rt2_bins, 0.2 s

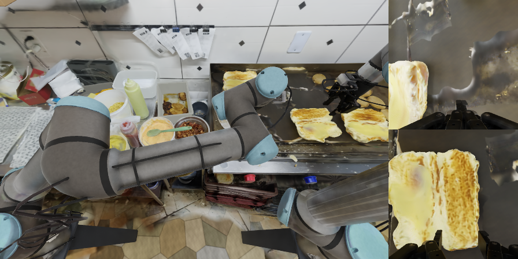R 490 -640 58, 0 9 -100, 100 1 0, 55. L 491 -283 64, 49 -15 -86, -87 3 -50, 0. Camera 15 -45 594, 55 1 -83, 1 -100 0

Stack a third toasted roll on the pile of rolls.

0 119 118 128 128 128 128 95 121 123 125 128 128 128 255
